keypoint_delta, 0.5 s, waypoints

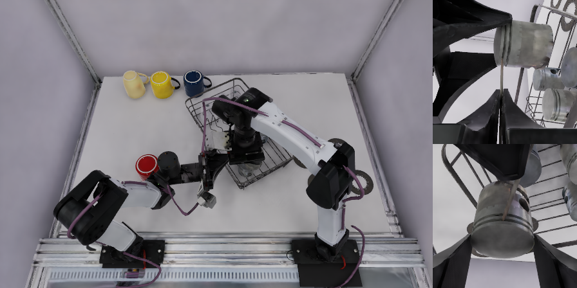R 90 764 412, 0 100 0, -15 0 99, 59. L 11 768 398, 99 1 12, 1 99 -14, 2. Camera 954, -3 86 51, 100 3 0

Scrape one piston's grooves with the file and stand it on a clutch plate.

R488500513513500549489500452 L490500507499497507500506506
